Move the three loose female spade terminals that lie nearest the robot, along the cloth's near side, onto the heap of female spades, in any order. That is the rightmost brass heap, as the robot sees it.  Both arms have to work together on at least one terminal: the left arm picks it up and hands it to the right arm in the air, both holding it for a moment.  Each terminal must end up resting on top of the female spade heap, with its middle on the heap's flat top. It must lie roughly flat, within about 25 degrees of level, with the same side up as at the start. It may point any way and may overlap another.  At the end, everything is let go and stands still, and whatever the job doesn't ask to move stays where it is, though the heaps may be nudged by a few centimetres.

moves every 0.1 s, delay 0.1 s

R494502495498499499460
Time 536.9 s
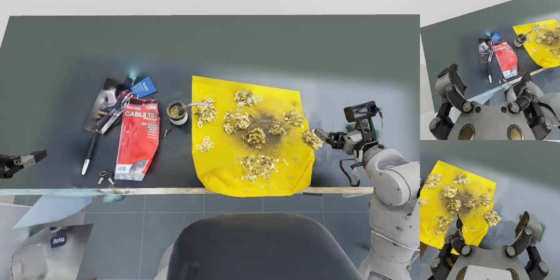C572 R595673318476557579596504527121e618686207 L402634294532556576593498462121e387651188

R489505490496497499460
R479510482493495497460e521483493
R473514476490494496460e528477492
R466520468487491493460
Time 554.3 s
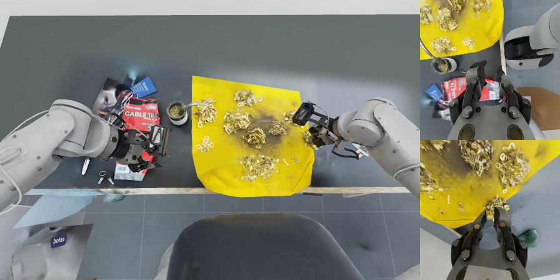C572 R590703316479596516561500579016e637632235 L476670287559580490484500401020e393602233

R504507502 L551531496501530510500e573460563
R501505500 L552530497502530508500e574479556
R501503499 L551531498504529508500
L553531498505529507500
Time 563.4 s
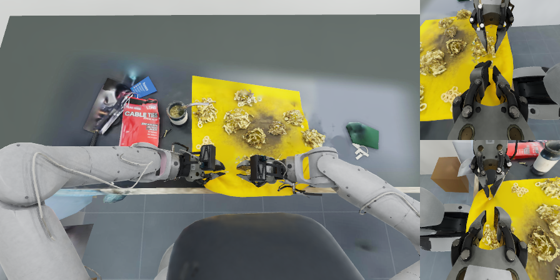C572 R524697285410544503503500600016e637645232 L517697285591542498497500400003e424603265

R491501499499498502500
R494501500500499502500
R497501500
hold
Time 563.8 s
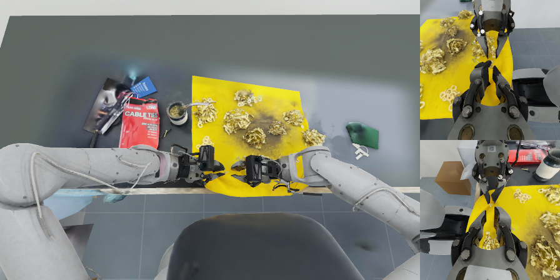C572 R521697285409540500501501600016e635646235 L517697285591541499499500400003e424604265

hold
hold
R497501500
R495500501
R494500501
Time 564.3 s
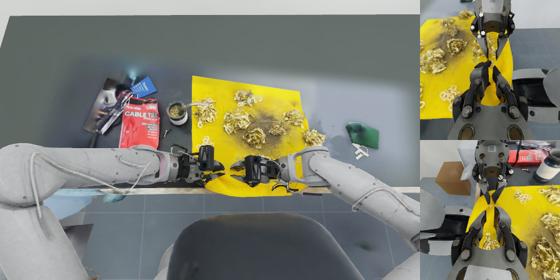C572 R520697285408540500500501600016e635647235 L517697285591541499499500400003e423604265

R496500501
R496499501
R495500501
R495500500
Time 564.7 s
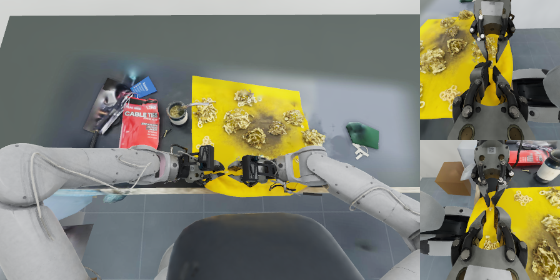C572 R518697285408540500500501600016e634647236 L517697285591541499499500400003e423604265

R497500500
R499500500500500500483
R499500500500500500483
R500500500500500500493
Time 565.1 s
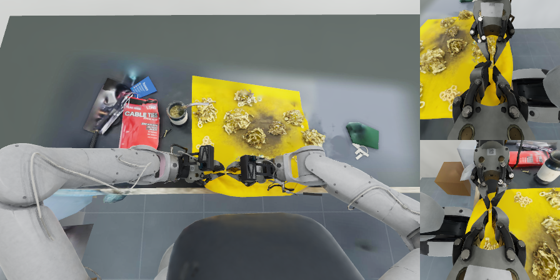C572 R517697285408540500500501600006e634648237 L517697285591541499499500400003e423604265

R500500500500500500495
R500500500500500500495
R500500500500500500495
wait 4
L500500500500501500518
L500500500500501500518
L500501500500500500513
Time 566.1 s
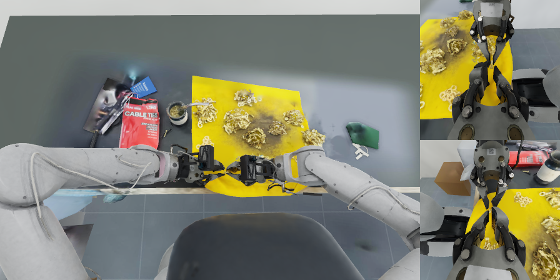C572 R517697285408540500501501600005e634648237 L517697285591541499499500400011e423604265

hold
hold
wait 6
R507499501500501499495 L496499500
R515498503500503498495 L492498500
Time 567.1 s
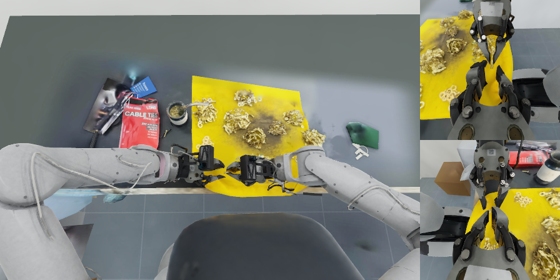C572 R517697285409540500501501600005e634647236 L517697285591541499499500400019e423604264

R528497508500506497495 L484495500
R537497513500509496495 L479492500
R548499520500511495495 L474487501
R554499525500512495495 L472483500
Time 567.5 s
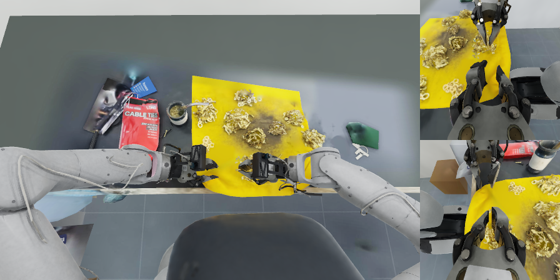C572 R529697288411544508510501600005e638644229 L510695284591540498499499400019e419602261

R559500530500514494495 L473480501
R560501531500515494495 L475480501e479488478
R561502532499514494495 L479483502e481491480
R561502532499514494495 L482486502
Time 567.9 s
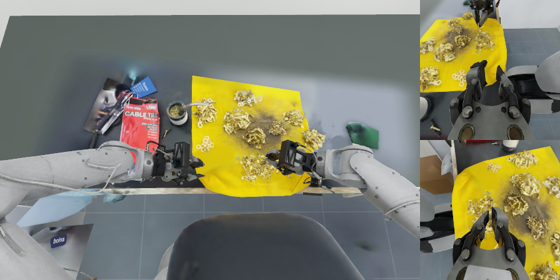C572 R552698298417551523528501596005e643639219 L500688284591541498499499400019e412596254

R560501532499515494495 L487489501
R560501531498514494495 L490492501
R556501529498513495495 L494495500
R551500528499512495495 L496498500
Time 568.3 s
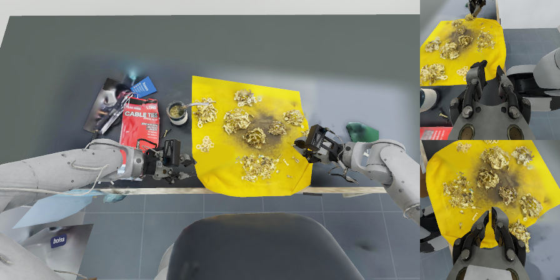C572 R573699308426558535544502590005e644636215 L496684285591541499499500400019e409594250

R542501522499510496495 L498499500
R536502519499509497495
R525505513499506498495
R517507509499504498495
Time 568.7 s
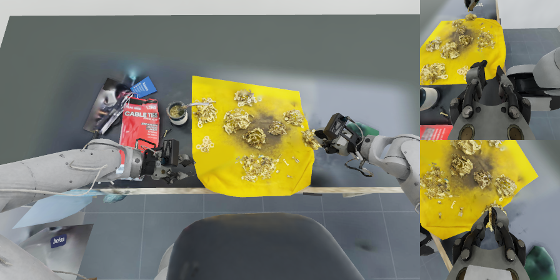C572 R592700317436563544558501582005e644636214 L495684285591541499499500400019e408594250

R507507504
R503506502500502500495
R501505500
R501504498
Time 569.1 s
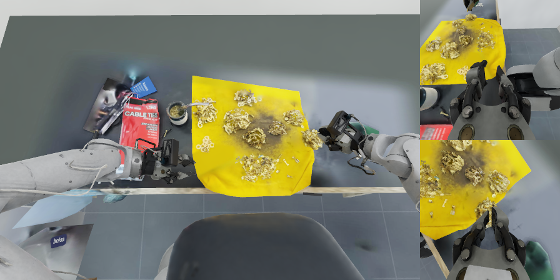C572 R595702319439564547561500580005e644636215 L495684285591541499499500400019e408594249

R501502499
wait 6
R500502500
R500505500
R500505500
R499504499
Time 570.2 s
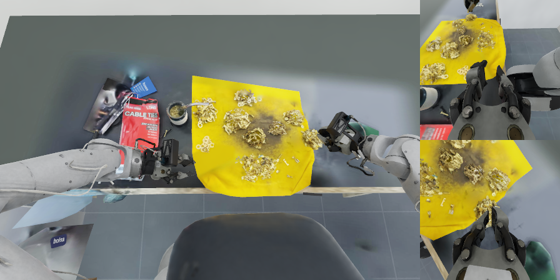C572 R596703319439564547561500579005e644636215 L495684285591541499499500400019e408594249

R499502500
R499503500
R499502500
hold
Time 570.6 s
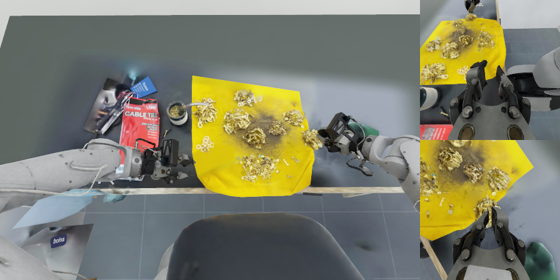C572 R596704319439564547561500579005e644636215 L495684285591541499499500400019e408594249

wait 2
R499501500500500500514
R499500500500500500509
R500500500500500500506
hold
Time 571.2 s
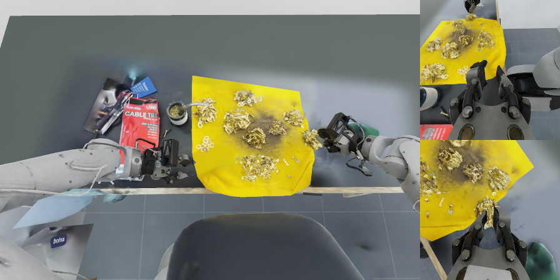C572 R596705319439564547561501579013e644636216 L495684285591541499499500400019e408594249

hold
hold
R502493499
R504485498
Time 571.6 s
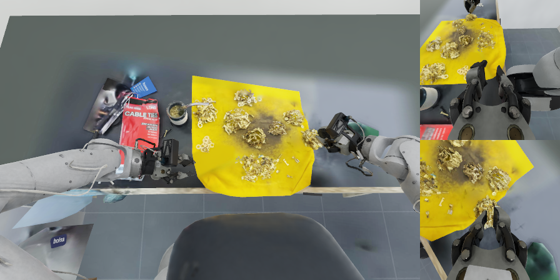C572 R596705319439564546561501579014e644636215 L495684285591541499499500400019e408594249

R512472495
R519462493
R523462493501500499512
R523466493501500499512
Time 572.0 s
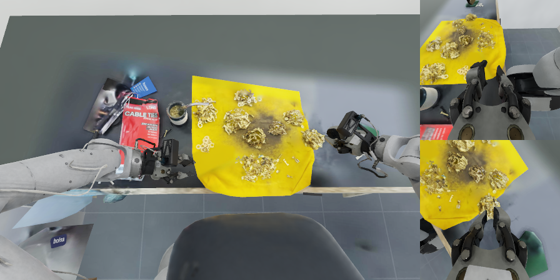C572 R601695315438565545560502580015e645634210 L495684285591541499499500400019e408594249

R519478495502501500508
R517488496
R510498497
R505501500
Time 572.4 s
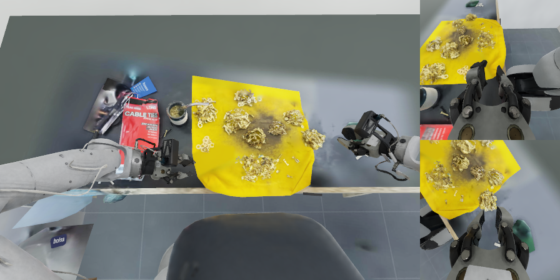C572 R607688312439565546561501580025e645632206 L495684285591541499499500400019e408594249

hold
hold
hold
hold
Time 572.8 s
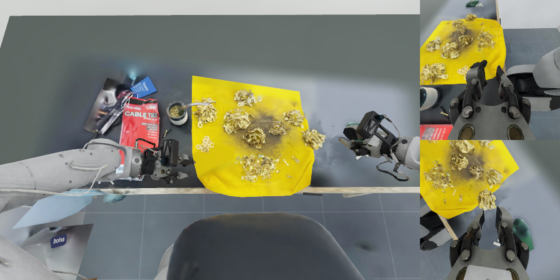C572 R608688313439564546561500579025e645632206 L495684285591541499499500400019e408594249

hold
hold
hold
hold
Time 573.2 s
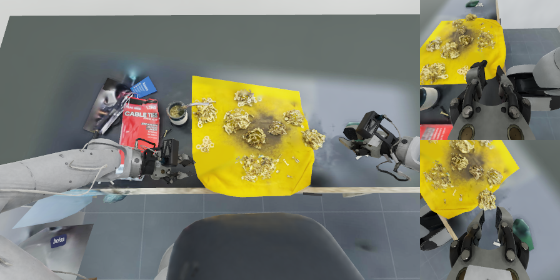C572 R608688313439564546561500579025e645632206 L495684285591541499499500400019e408594249

hold
hold
hold
hold
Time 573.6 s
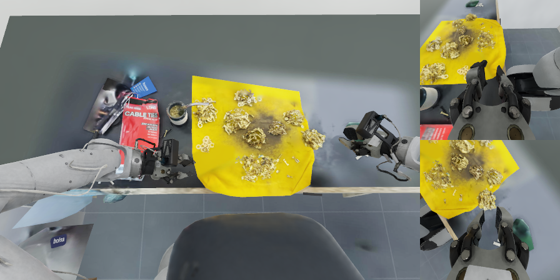C572 R608688312439564546561500579025e645632206 L495684285591541499499500400019e408594249

hold
hold
hold
hold
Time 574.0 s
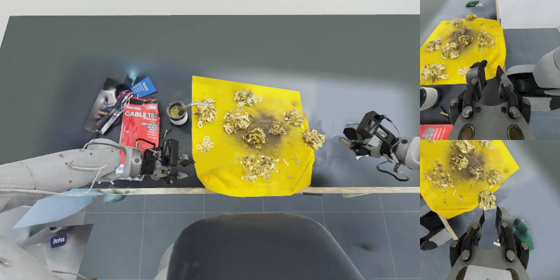C572 R608688312439564546561500579025e645632206 L495684285591541499499500400019e408594249

done
